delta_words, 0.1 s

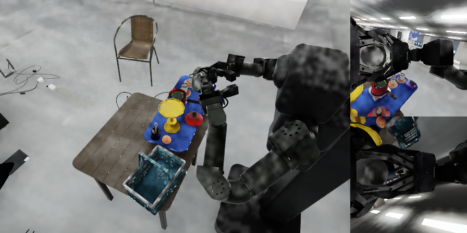R 97 694 822, -81 9 -58, -26 -95 20, 95. L 139 685 828, -8 24 97, 25 94 -21, 52. Camera 1192, 0 75 66, 100 0 0

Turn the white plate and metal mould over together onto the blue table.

R up 1 near 1 tipnear 5 ccw 1 tipright 7 close 41 L left 4 up 7 away 2 tipnear 5 ccw 1 tipright 8 close 41
